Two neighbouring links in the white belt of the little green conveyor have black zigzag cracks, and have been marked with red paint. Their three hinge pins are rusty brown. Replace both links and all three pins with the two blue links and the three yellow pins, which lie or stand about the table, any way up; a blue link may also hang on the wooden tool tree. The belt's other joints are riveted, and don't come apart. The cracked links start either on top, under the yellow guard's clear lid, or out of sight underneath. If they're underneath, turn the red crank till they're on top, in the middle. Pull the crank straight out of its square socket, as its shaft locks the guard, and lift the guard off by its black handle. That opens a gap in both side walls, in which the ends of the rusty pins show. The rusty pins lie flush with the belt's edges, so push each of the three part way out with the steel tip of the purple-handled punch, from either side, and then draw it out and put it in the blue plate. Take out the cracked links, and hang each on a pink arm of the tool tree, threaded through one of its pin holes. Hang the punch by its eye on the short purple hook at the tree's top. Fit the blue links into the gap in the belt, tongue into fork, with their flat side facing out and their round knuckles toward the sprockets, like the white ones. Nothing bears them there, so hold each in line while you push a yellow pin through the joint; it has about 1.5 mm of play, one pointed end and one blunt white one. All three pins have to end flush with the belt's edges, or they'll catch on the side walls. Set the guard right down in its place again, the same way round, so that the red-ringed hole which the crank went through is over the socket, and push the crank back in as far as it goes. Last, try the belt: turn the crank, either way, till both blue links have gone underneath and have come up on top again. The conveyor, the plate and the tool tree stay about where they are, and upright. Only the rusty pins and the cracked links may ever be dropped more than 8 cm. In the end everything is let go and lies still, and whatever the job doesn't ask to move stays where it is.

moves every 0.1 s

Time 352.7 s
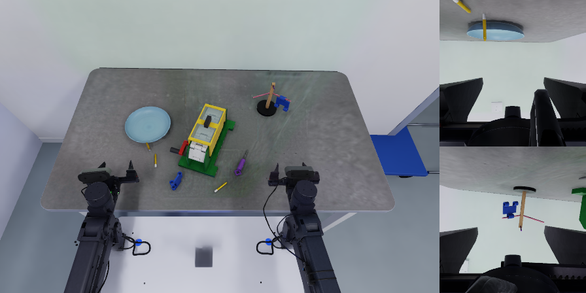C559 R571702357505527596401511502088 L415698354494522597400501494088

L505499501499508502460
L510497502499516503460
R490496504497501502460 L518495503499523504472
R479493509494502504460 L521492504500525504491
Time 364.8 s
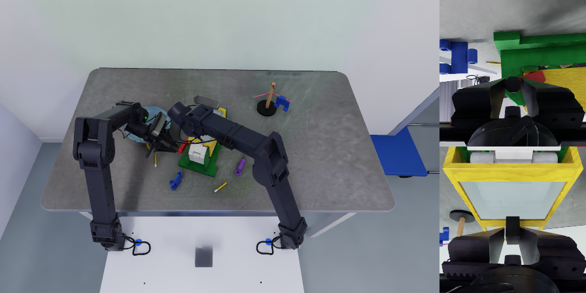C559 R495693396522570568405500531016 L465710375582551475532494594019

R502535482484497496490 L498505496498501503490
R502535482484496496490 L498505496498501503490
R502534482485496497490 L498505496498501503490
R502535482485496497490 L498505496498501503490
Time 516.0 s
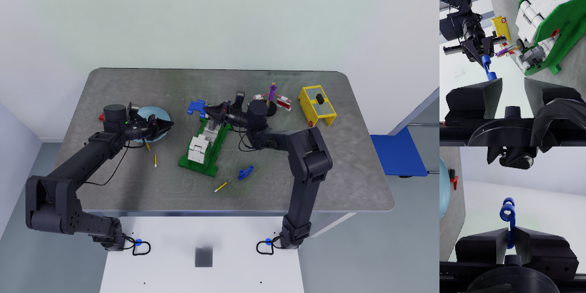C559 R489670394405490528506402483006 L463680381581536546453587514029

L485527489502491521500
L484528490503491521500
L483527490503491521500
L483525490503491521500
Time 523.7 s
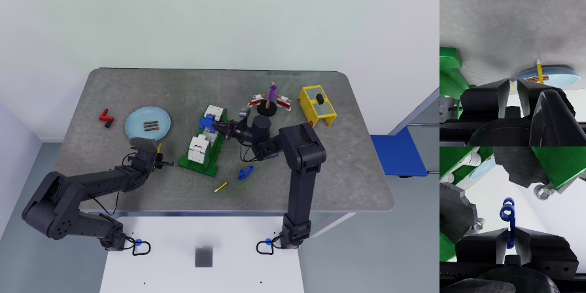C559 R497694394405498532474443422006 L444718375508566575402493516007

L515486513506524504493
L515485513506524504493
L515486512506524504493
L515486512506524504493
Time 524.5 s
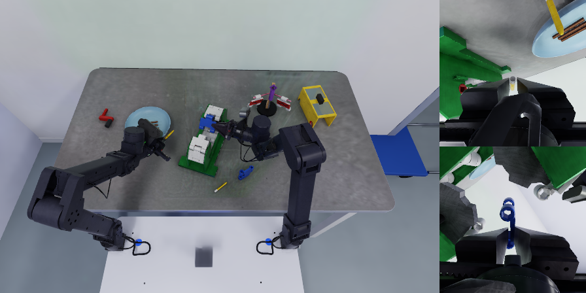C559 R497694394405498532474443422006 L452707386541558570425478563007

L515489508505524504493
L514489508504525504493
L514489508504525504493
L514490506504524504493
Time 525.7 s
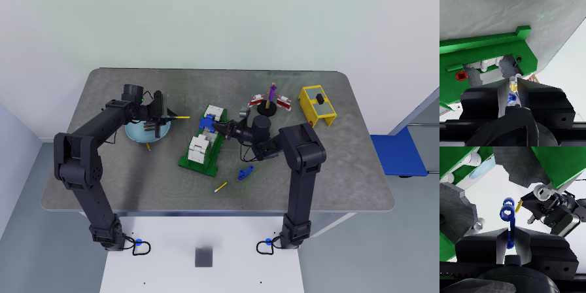C559 R497694394405498532474443422006 L465692402574559531500453588007

L514494507502524502493
L515497510502523502493
R501503503 L515503510500518501493
R502507505500499499495 L514507508499513499493
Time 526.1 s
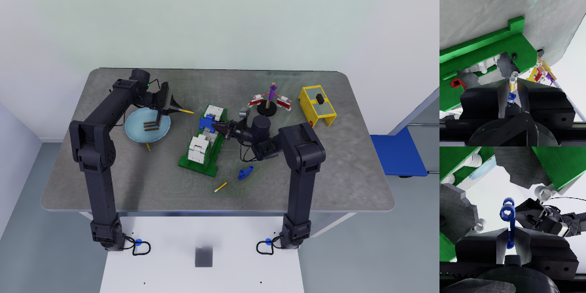C559 R497695394405499532474443422006 L470691409576562517523449583007

R503507506 L512507507498509498493
R502504504 L508504502497506497493
R501504503 L507503500497504497493
R501504504 L507504500497503497493
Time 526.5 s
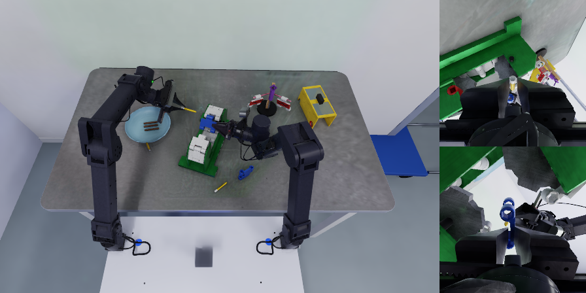C559 R497697396405499531475443422006 L471693413576563513528449581007

R502504504 L507505501497502497493
R503502504500500499495 L506505501496502497493
R502502503 L506505501496502497493
R502503503 L506506500496502497493
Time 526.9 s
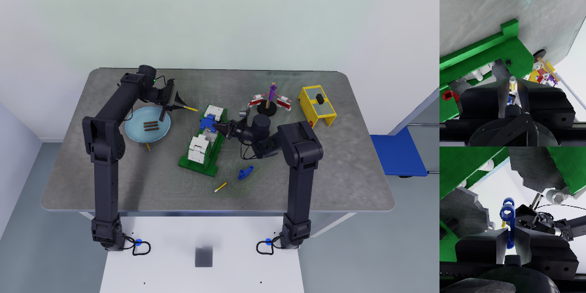C559 R498698397405500531474443422006 L473694415577563513529449581007

R502503503 L506505500497502497493
R502502502 L505504499497501497493
L504502497497501497493
L503502496497501497493
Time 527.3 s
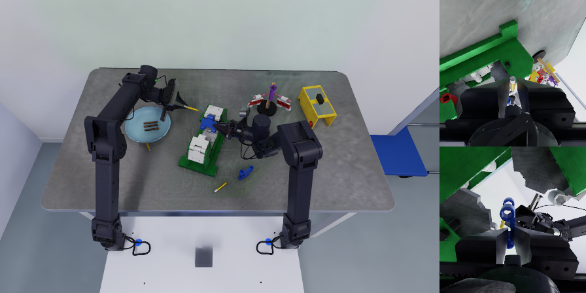C559 R498699397405500531474443422006 L473695416577563513529448581007

L503502496496501497493
L503502496496501497493
L503502495496501497493
L502501496497501498493
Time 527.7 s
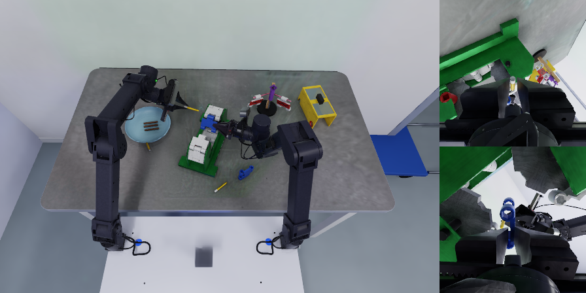C559 R498699397405500531474443422006 L474695416578562511528449581007

L501500497
hold
hold
hold
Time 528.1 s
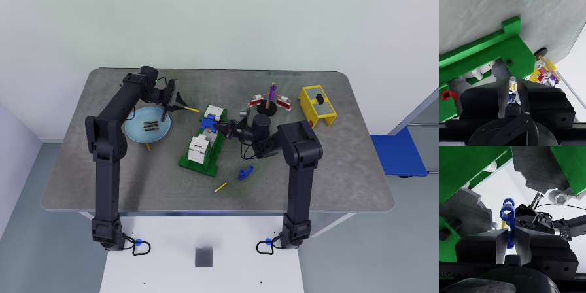C559 R498699397405500531474443422006 L474696415578561510528450582007

hold
R500503502
R501505504
R501504503
R501503503
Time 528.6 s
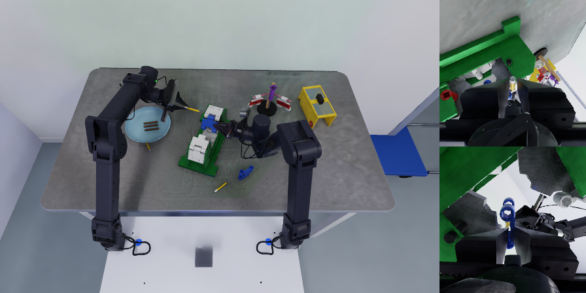C559 R499701398405501531474442422006 L474695415578561510528450582007

R501504503501499500495
R501504503
R501504503
R502505504
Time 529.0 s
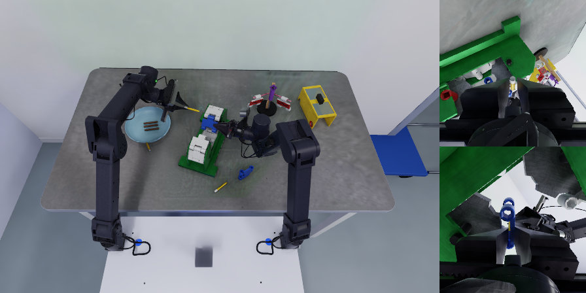C559 R499702400405501530475443422006 L474695415578561510528450582007

R501504503
R501504503
R502505504
R501503503
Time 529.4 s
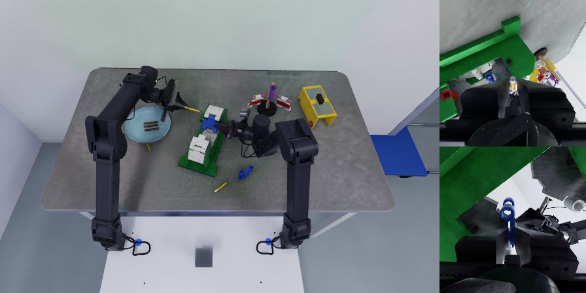C559 R499704401405501530475443422006 L474695415578561510528450582007

R500500501
hold
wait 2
L501503500
L502506499
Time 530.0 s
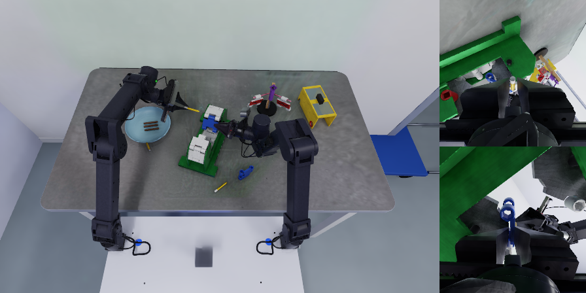C559 R499704401405500530475443422006 L474696415578562510528451582007

L502507499
L503506500
L504506500
L504505499
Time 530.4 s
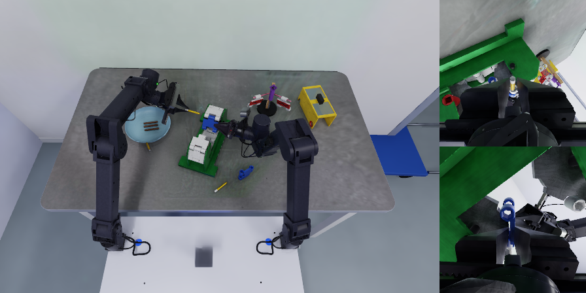C559 R499704401405500530475443422006 L474699415578562510528451582007

L505504498
L507502498
L507500498
L507498499
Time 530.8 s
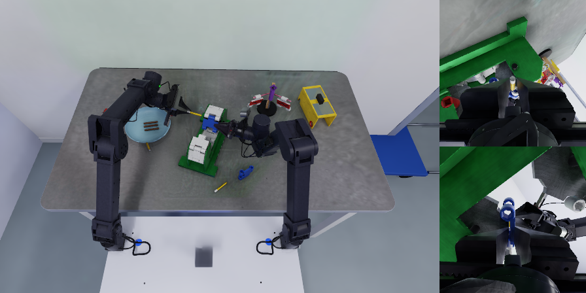C559 R499704401405500530475443422006 L477701414579561509528451583007

L507498499
L507498498
L507498498
L506499499
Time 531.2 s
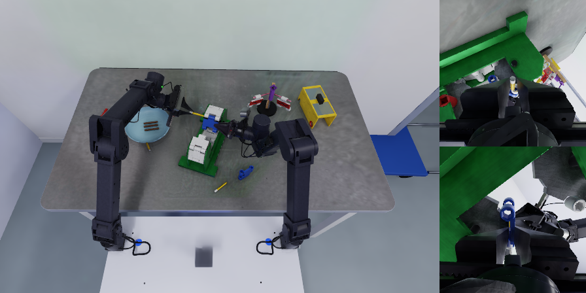C559 R499704401405500531475443422006 L479700413579561509528451582007

L506499499
L508499498
L510498497
L511498496
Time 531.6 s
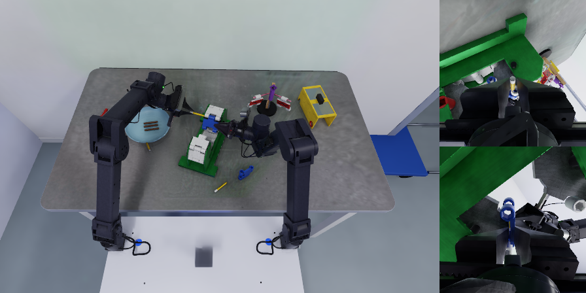C559 R499704401405500531475443422006 L480701413578562511528451583007

L513498495
L515498493
L511499493
L509499494
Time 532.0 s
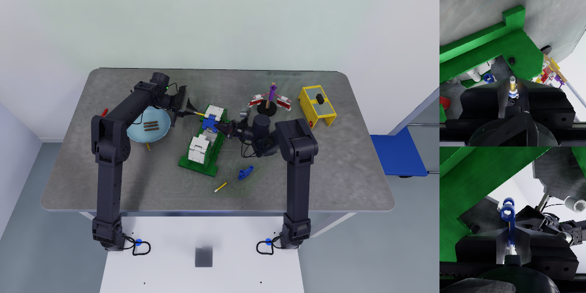C559 R499704401405500531475443422006 L483700413578561511528450582007

L508499494
L508500494
L509499494
L509499494
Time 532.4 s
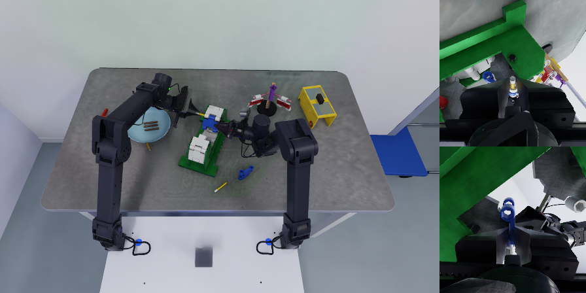C559 R499704401405500531474443422006 L485700412578561511528450582007

L509499495
L511499494
L513500493
L515500493
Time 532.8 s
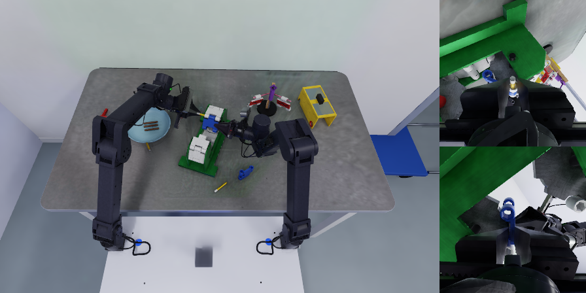C559 R499704401405500531474443422006 L487700411578562511528450582007

L512500493
L504500496
L501499498
L501499498
L501499498
L501500498
L501499498
L501499498
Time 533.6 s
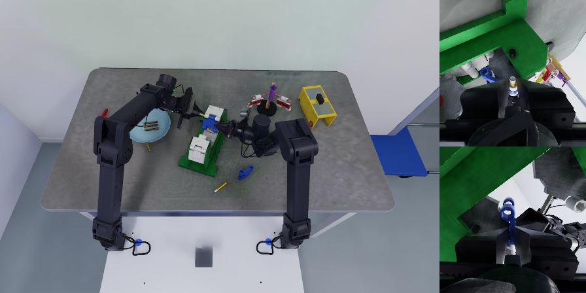C559 R499704401405500531474443422006 L489700410578562511528450582007

L501500498
L501500498
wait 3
L501500499500500499514
L501500499500500499510
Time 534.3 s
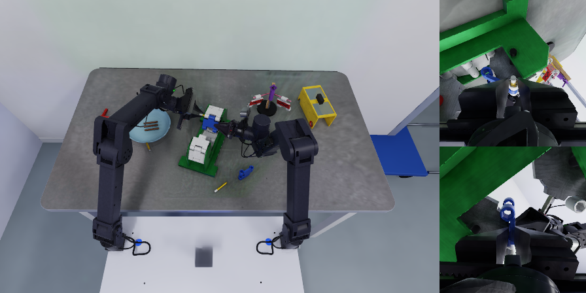C559 R499704401405500531475443422006 L490700409578562510528451582013

L501499500500501499506
L499499503
L499500503
L498502504
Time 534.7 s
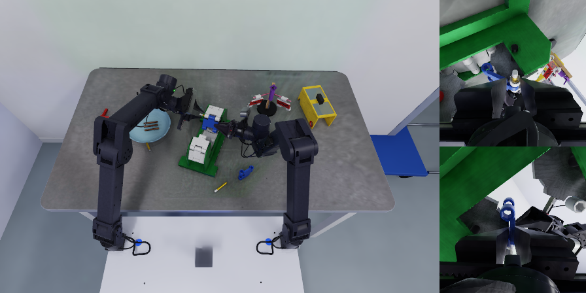C559 R499704401405500530475443422006 L490700409579561509528451582016

L488502508500498500500
L477502511498497499500
L481501508498498499500
L491501503492495497483
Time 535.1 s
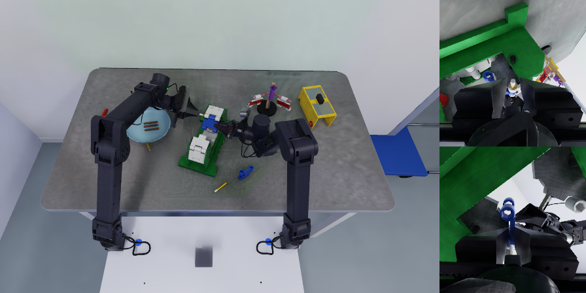C559 R499704401405500530475443422006 L484700412579560510525452584010

L501501498487493494483
L500501499483490491500
L498501501482489491500
L498499502482489491500
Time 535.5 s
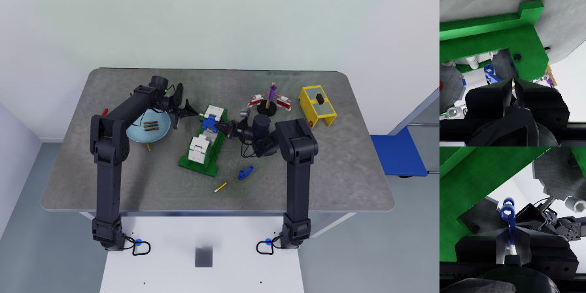C559 R499704401405500530475443422006 L484701411584553508511469594000

L499499502482489491500
L499500502482489491500
L498499503483488491500
L498497503483488491500
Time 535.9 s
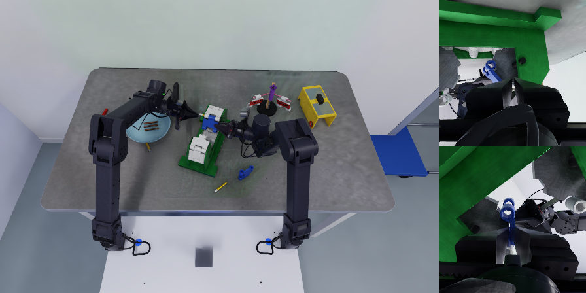C559 R499704401405500530475443422006 L484702411589546509495492600000

L498495503484488491500
L498495503484489491500
L499496504484489491500
L499496504484489491500
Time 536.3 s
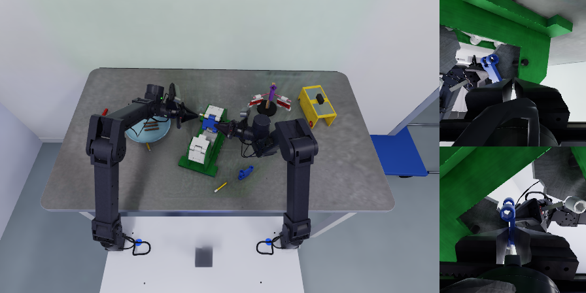C559 R499704401405500530475443422006 L484703411592538512481515597000

L498495504484488491500
L498494505484488491500
L498494505485488491500
L503495503490491494500
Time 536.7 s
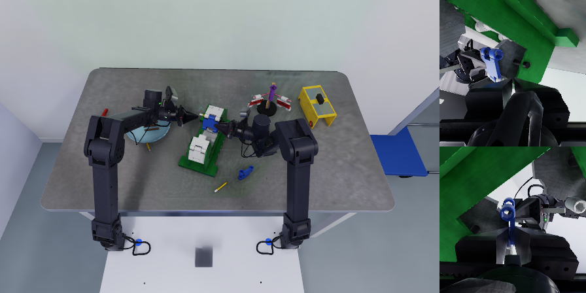C559 R499704401405500530475443422006 L484703411594531517471538588000

L508495501494494496500
L511495500499497498500
L510496501
L507497502502498501500
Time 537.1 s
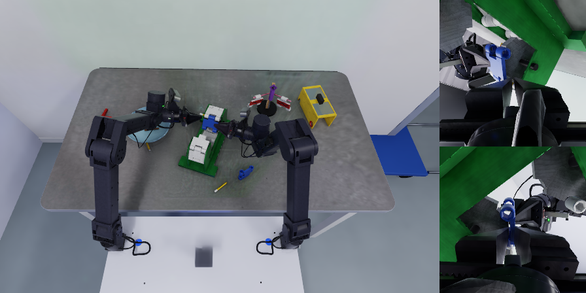C559 R499704401405500530475443422006 L488703409594529517471543585000

L504497503502497501500
L504497503502497501500
L505497503502498501500
L506497502503498501500
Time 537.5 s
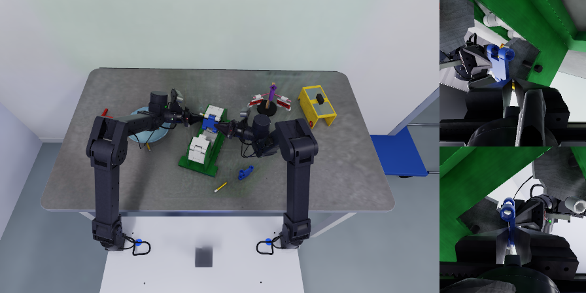C559 R499704401405500531475443422006 L490703409594529518470543585000

L506497502503498501500
L505496502503499500500
L504496501
L504496501
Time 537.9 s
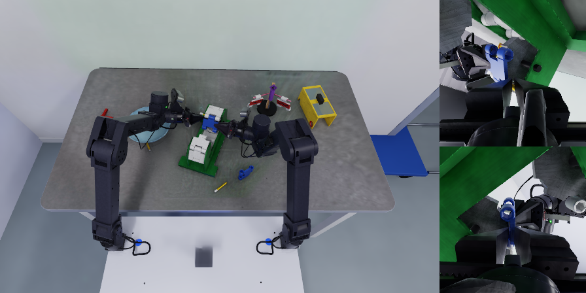C559 R499704401405500531475443422006 L490703409594530519469543585000

L504496500
L504496500
L503497500
L503497499
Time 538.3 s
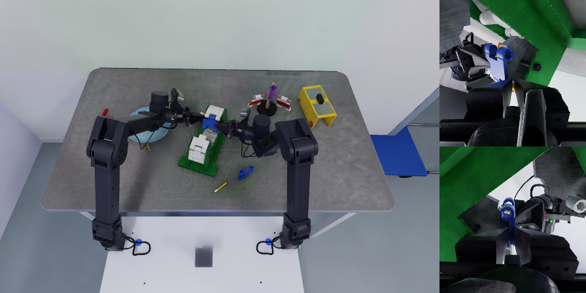C559 R500704401405500531474443422006 L491703409593529520468542585000

L502497499
L502497499
L502498499
L496499501
L491501503500500500500
L488501504
L487502504
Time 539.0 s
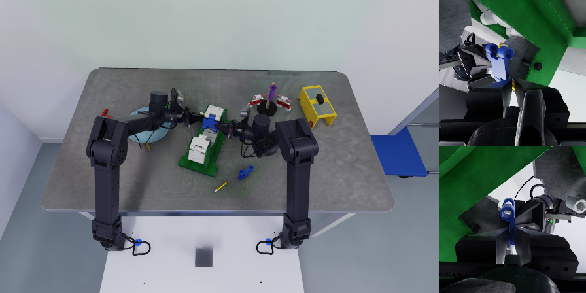C559 R499704401405500531474443422006 L490702409594529519470541586000

L486501507
L485501509
L483501510499497501500
L483502511499497502500
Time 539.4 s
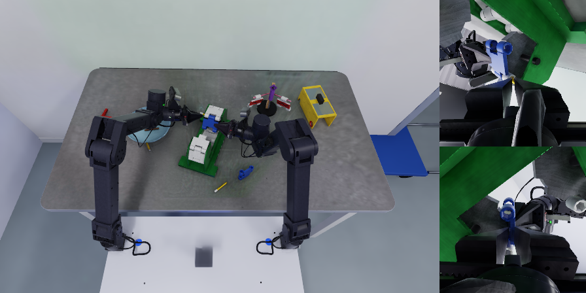C559 R499704401405500531474443422006 L488700410594528518471540587000

L483503509499497502500
L486505507498497501500
L488506506498497501500
L490506505498497501500
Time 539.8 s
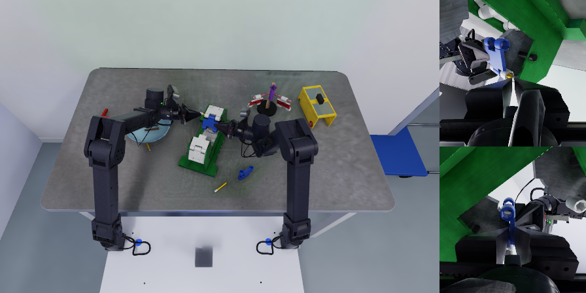C559 R499704401405500531474443422006 L487699411594528518472540587000

L490506505498497502500
L490506505498497502500
L490506505497497501500
L492505505498497501500
L495504503
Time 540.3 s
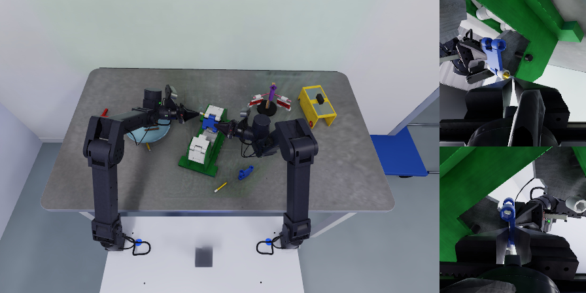C559 R499704401405500531474443422006 L485700412594528520470541586000

L498504502
L498503501
L499502501
hold
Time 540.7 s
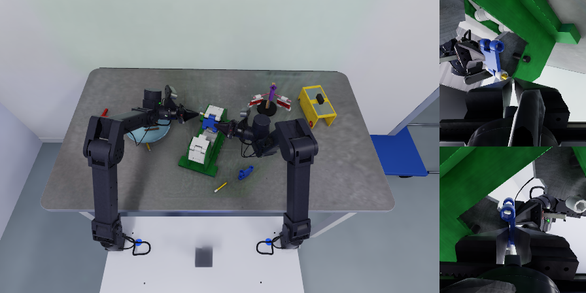C559 R499704401405500531474443422006 L484701412594529520469541586000

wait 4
L506500498
L510500496
L512499495
L511498496
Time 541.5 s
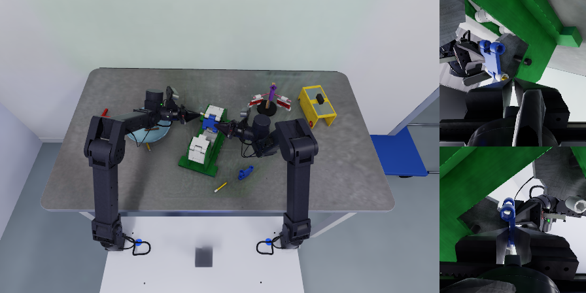C559 R500704401405500531474443422006 L486702412593530521468542585000

L513497495
L515497494
L515497494
L517497493502503500500
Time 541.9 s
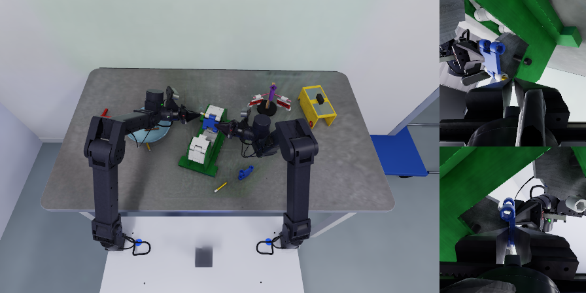C559 R500704401405500531474443422006 L486702412593530522466543584000

L520497491502503500500
L520497491502503500500
L520497491502503499500
L520497491503504499500
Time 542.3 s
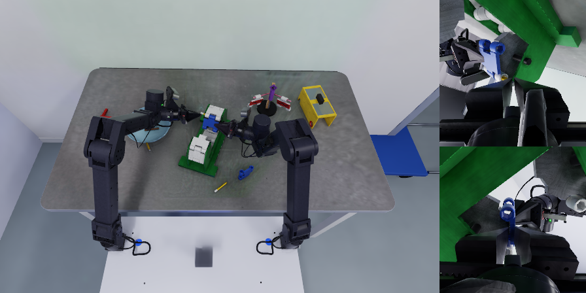C559 R500704401405500531474443422006 L486702412593530523465543583000

L520497491503504500500
L520497490502505500500
L519498491502505500500
L520498490503505500500
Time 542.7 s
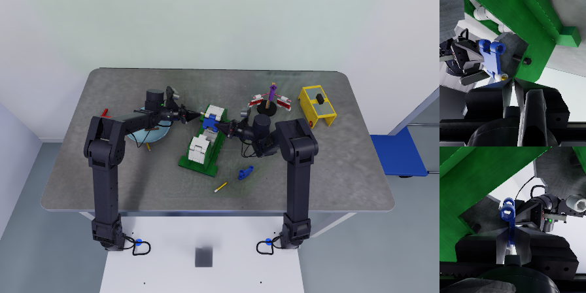C559 R500704401405500531474443422006 L486702412592530523465543583000

L520498490503504499500
L519497490503504499500
L519497490502504499500
L520498490502505500500
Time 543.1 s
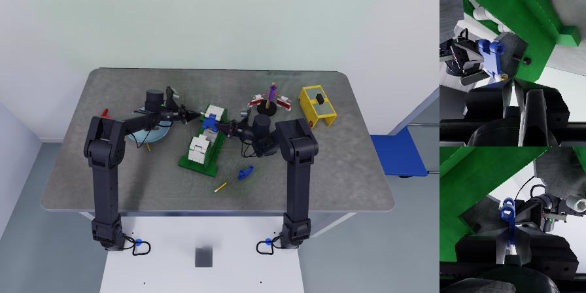C559 R500704401405500531474443422006 L486702412593530524465543583000

L520498490502505500500
R500500500 L517498490502505500500
R500500501 L515498490502505500500
L514498490502505499500
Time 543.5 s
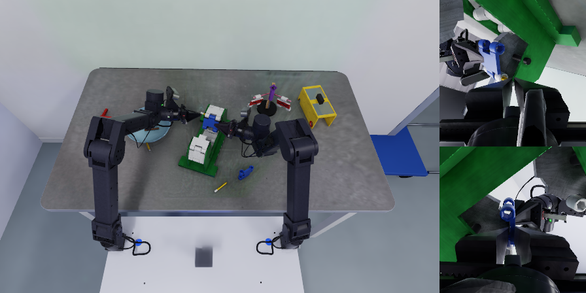C559 R500704401405500531474443422006 L486702412592530524465542584000

L512498490502505499500
L512498490502505499500
L512498490501505499500
L512498490501504499500
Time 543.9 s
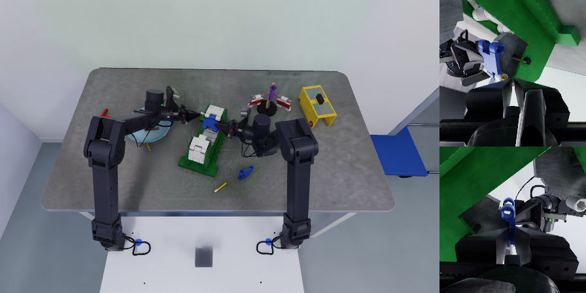C559 R500704401405500531474443422006 L486702412592530524465541584000

L512498490501504499500
L512498490501504499500
L512498491500504499500
L512497491500505499500
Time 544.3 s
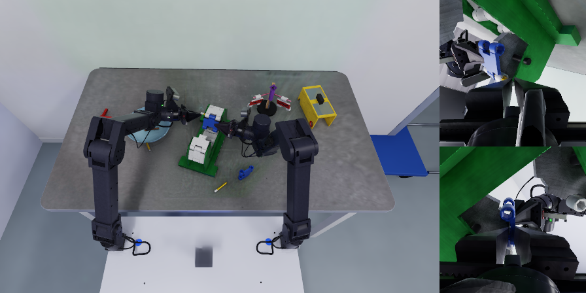C559 R500704401405500531475443422006 L486702412592530524465541584000

L512498491500505499500
L512498490500505499500
L512498490501504499500
L511498491501504499500
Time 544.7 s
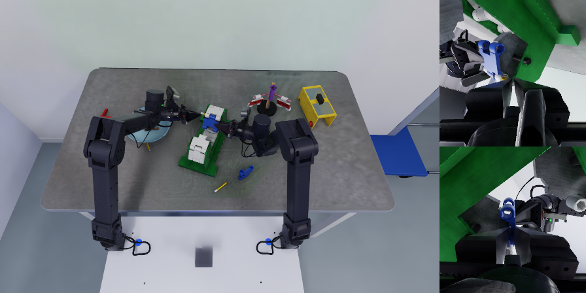C559 R500704401405500531475443422006 L486702412592530524465541584000

L511498491500504499500
L511498491500505499500
L511498491500505499500
L508498493500505499500
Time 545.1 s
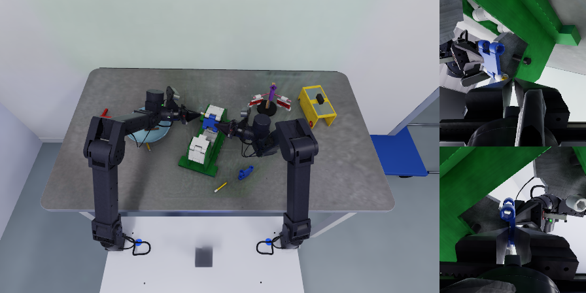C559 R500704401405500531475443422006 L486701412592530524465541584000

L505498495500504499500
L503498496500504498500
L501498497500504498500
R501500502 L499498499501504499500
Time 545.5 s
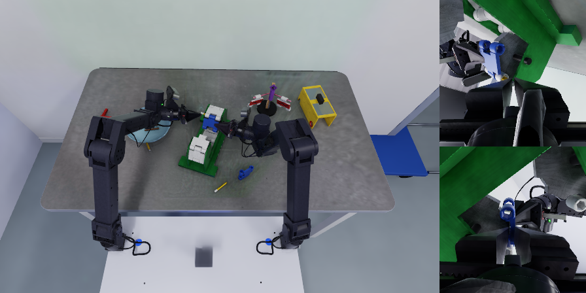C559 R500704401405500531475443422006 L486701412593530522467541585000

R501500502 L496498500
R501500502 L496498501
R501500502 L497498501
R502500502 L497498501
